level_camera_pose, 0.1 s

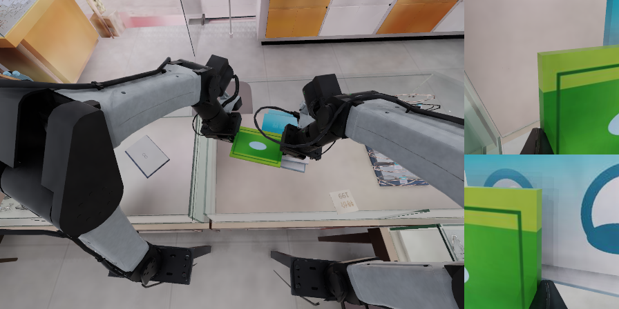R 134 482 233, -29 94 15, 92 32 -22, 0. L -22 481 279, 32 95 -1, 91 -31 -26, 0. Camera 541, -4 90 43, 100 4 0
R533620308471594515592532478000 L495620320532595499591469474000

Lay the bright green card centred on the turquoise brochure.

R539617319455588517588547490000 L518619322543590491586456473000
